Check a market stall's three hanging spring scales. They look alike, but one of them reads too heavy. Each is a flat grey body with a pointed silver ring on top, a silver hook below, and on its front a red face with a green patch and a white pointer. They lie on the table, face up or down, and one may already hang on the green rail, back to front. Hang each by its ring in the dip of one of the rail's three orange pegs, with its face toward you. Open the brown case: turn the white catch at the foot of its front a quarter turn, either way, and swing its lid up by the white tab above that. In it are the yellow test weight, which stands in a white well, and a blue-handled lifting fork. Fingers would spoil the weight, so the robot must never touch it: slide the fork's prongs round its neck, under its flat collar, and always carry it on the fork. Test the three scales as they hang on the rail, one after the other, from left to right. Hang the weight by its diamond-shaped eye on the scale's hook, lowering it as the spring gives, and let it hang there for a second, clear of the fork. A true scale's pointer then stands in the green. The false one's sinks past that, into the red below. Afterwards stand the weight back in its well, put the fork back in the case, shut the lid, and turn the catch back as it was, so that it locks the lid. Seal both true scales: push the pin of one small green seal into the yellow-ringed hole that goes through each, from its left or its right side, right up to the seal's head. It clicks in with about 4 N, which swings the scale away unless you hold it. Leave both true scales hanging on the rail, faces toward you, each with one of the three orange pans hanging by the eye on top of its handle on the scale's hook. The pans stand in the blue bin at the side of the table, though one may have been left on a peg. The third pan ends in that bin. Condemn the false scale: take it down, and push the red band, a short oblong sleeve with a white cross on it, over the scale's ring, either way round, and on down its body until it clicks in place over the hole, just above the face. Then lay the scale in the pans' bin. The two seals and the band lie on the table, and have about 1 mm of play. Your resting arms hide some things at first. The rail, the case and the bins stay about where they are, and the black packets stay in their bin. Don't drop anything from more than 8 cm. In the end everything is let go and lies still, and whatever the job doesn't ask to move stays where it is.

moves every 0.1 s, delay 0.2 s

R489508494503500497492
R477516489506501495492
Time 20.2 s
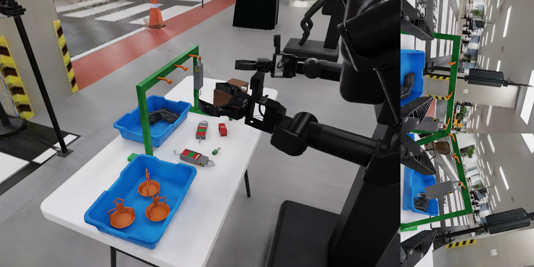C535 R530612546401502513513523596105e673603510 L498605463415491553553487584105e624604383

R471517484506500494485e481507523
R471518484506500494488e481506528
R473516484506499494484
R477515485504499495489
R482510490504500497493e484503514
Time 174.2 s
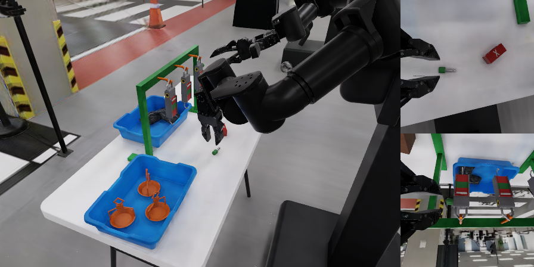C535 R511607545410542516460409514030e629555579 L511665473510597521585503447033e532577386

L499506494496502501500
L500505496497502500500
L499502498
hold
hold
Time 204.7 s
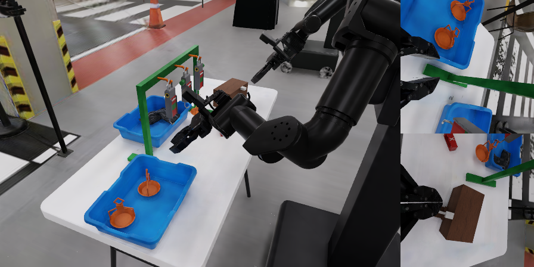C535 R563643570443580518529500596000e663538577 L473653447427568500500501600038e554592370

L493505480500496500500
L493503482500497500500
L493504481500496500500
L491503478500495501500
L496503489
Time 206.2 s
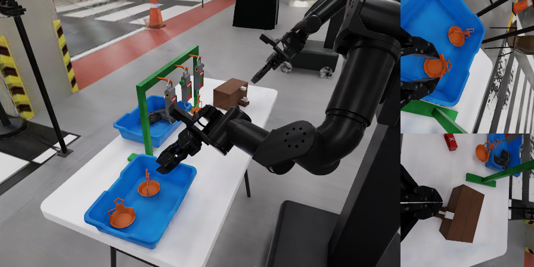C535 R563643570443580518529500596000e663538577 L464657425427567489485500599038e557590363

hold
hold
L494508498500501500500
L489513497500502500500
L489512497499502500500
L492511499499502500500
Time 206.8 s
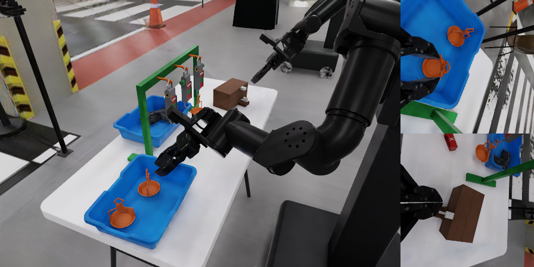C535 R563643570443580518529500596000e663538577 L461659423427567490486500599038e557590364

L493509499500502500500
L495508499500502500500
L495507499
L496507500500502500500
L496507500
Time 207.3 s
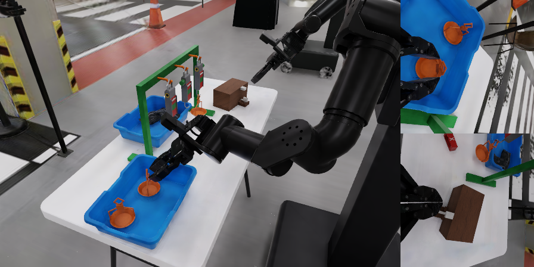C535 R563643570443580518529500596000e663538577 L457663423426567492489500599038e556591365

L498504499
L499503500
L498504501
L499504500499501500474
L500502501499501500474
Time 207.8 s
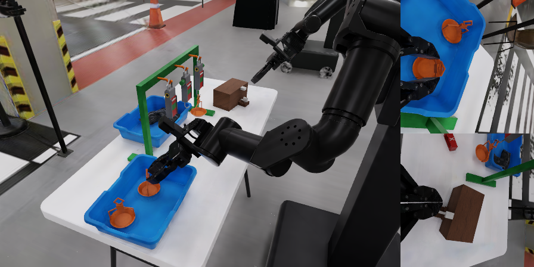C535 R563643570443580518529500596000e663538577 L455665422426567493490500600038e556591366

L501501501500501499481
L501501501500500500493
L501501500500500500494
L501501501500500500494
hold
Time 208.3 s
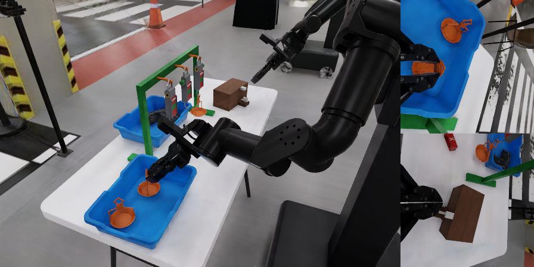C535 R563643570443580518529500596000e663538577 L455665422426567493491500600020e555590365

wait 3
L500476500
L500451500
L496436502
L497437505
L504459515501503501490
L508477524501505501490
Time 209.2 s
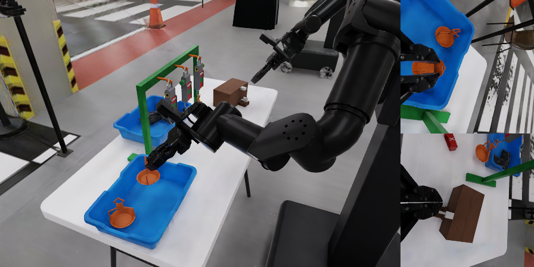C535 R563643570443580518529500596000e663538577 L456648422427568492490501600020e553585361

L516495529500505500504
L517500532500506500500e504513512
L519504534501506500500e504514513
L518503531501505500500
L519503532500506500500
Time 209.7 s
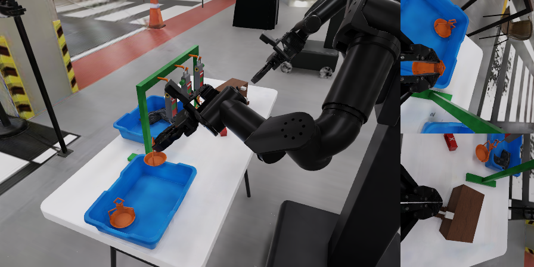C535 R563643570443580518529500596000e663538577 L462641435426567499499501600019e552586362

L518502533500506500500
L518502533501506500500
L518502533501506500500
L518503532500506500500
L518502532500506501500
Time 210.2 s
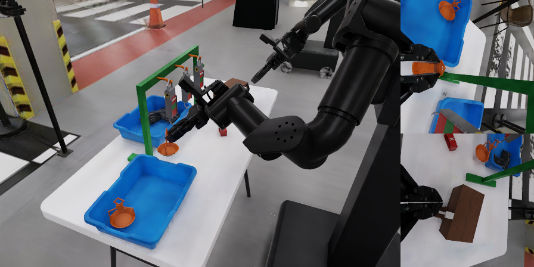C535 R563643570443580518529500596000e663538577 L472643452426567507510500600019e553592370

L518502532500505501500e505513518
L519503533500506500500e506513519
L518504532501506499500
L517504530500505500500
L517504532500505500500
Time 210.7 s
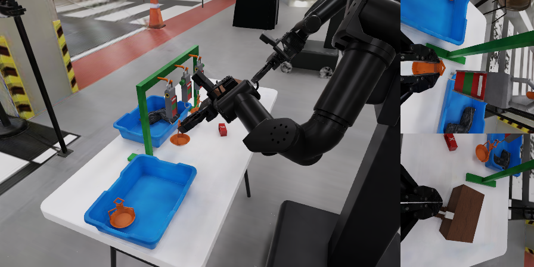C535 R563643570443580518529500596000e663538577 L482645469427567515520500598019e554597379

L517504532500506500500
L514503531500506500500
L514503533500506500500
L510502531500505500500e504507523
L507502527500504500500e504506521
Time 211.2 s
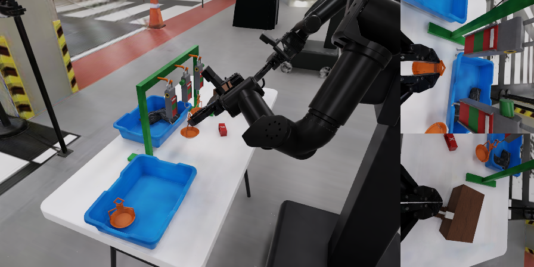C535 R563643570443580518529500596000e663538577 L490647485429567522530500595019e555600388

L504502520501503500500
L501501511
L501500509
L501500511500501500500
L502500512
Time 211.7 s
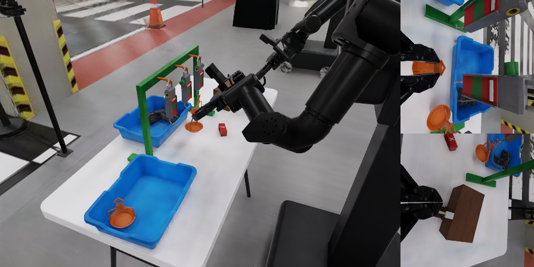C535 R563643570443580518529500596000e663538577 L492648494430567526535500594020e556602395

L501500509500502500500
L501500508
L500500507
L501500508500501500500
L501500508
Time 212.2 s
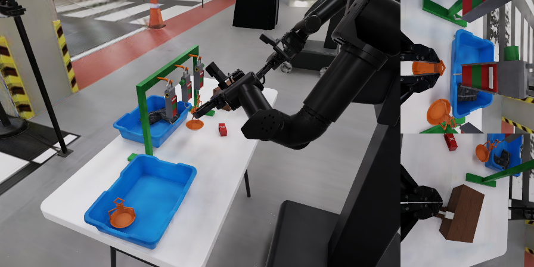C535 R563643570443580518529500596000e663538577 L493649499431567527537500593020e555602399

L500499505
L500499502
hold
hold
hold
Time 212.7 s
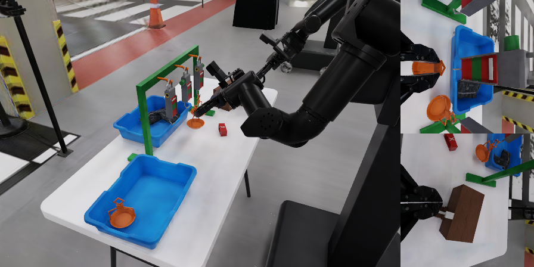C535 R563643570443580518529500596000e663538577 L494649502431567528537500593020e555601402

L492500505
L484501510
L483500509
L485500506
L488504504
L490506504
L493505502e493495503
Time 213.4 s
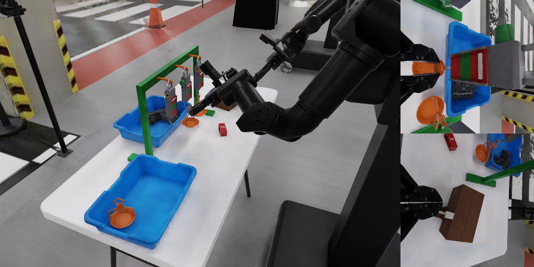C535 R563643570443580518529500596000e663538577 L488650505432567528538500593020e552600405

L497505502e494495501
L499506500
L500508500
L503505499
L507504498
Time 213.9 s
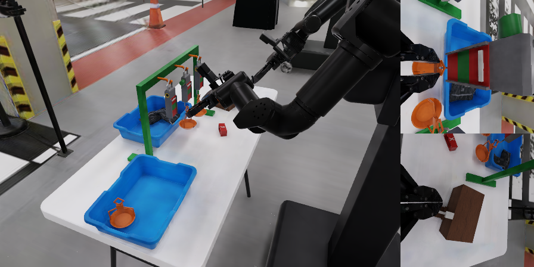C535 R563643570443580518529500596000e663538577 L485653506431567528537500593020e551599406

L507503498
L504502498
Le497498498
Le496497499
hold
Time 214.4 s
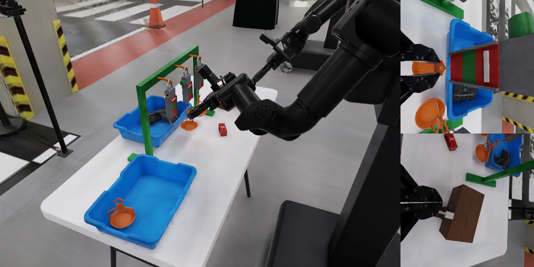C535 R563643570443580518529500596000e663538577 L487654505432567528537500593020e551599406

hold
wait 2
R493506489500498500514 L497499501
R486511478500495499509 L494499503
R482513472499494498516 L495499503500500500520
R481511476499494498510 L498499502500500500520
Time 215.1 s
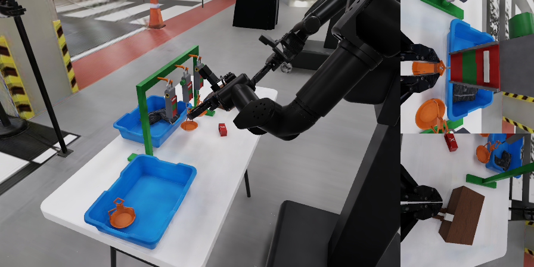C535 R561645567443580516527500596004e661540578 L486654505431567528537500593020e551598405

R483509479500495499516 L509489496500500500515
R485508483500496499511 L519478492501500500506
R488508483500496498507 L523476492
R485509481500496499511 L516480489503501505500
R482511476500495499510 L509482485504501510500
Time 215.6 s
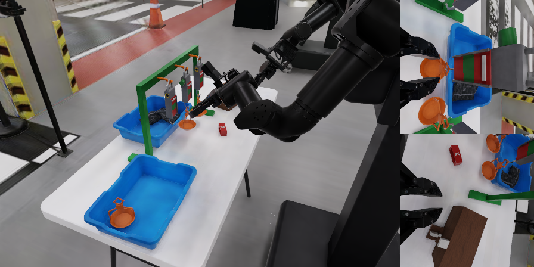C535 R553651554445583510517500598025e652553578 L491648503431567527537500593038e551599401

R482512475500494498516 L504489482505501513506
R482512475500494498511 L501493483507501515506
R482512476500494498516 L498497481507501515509
R483513475499494498511 L498499482506501515506
R482512476500495498516e479525490 L496498481506500516508
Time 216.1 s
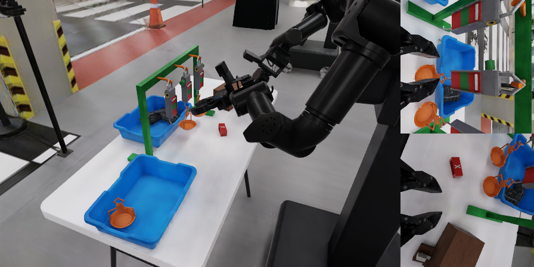C535 R544657541447585504507500600044e642564576 L491640494417544534538500593045e556601388

R483513475500495498512e478525488 L495501480506500515506
R482513473499494498516 L494502480506500515508
R483514475500494497511 L493500480506500516505
R482512476500494498516 L494501480506500516507
R484512477500495498512 L494501481506500515505
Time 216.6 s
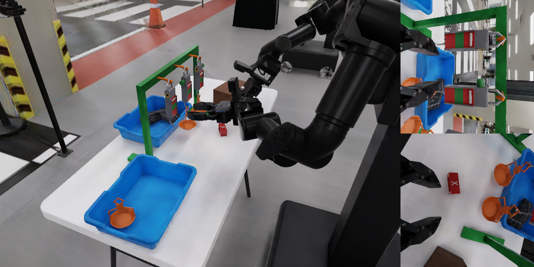C535 R536663529450587498497500600064e632574571 L487637485408514537538499593054e562602382

R490508486500497499508 L496503488503500508500
R491506489500497499511 L496503489502500507506
R492507489500497498509 L495496491504500509505
R491506487500497499507 L494501489502499508500
R493506490 L495500491502500507500
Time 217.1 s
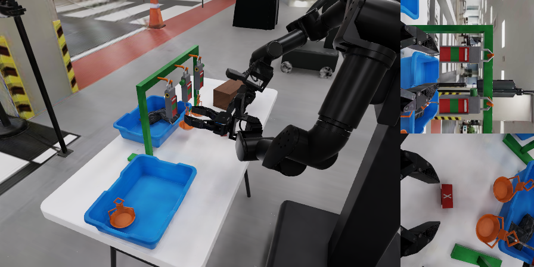C535 R529668518453588494489501599083e622580566 L485635478408489538538499592063e565605384

R496504494 L497500494501500504500
R499502498 L496499495502500504500
L496496495503500506500
L495498493502499506500
L495498492502499505500
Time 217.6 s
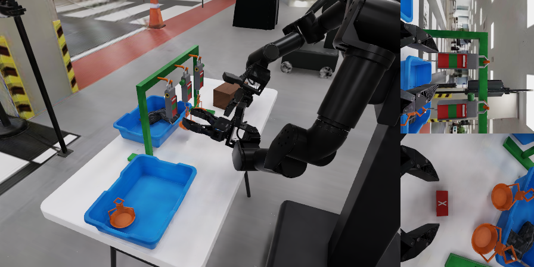C535 R527669516453588493488501599086e618581564 L484635475410479538539499592064e566606388

L495498493502500506500
L495498493502500506500
L496500496
L497500499
hold
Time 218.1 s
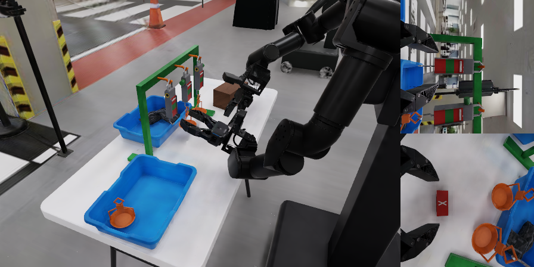C535 R527670516453588494488501599086e618581564 L482634471412469536538500592064e566607396

hold
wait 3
R496509500
R492516500
R493515498
R495513499
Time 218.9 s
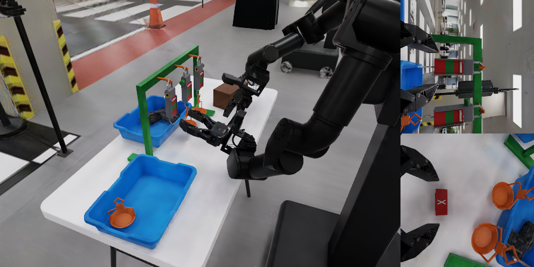C535 R526672516453588494488500599086e618582563 L482634471412469536538500592064e566607396

R495511499
R496510498
R497508498
R498507498
R498507498
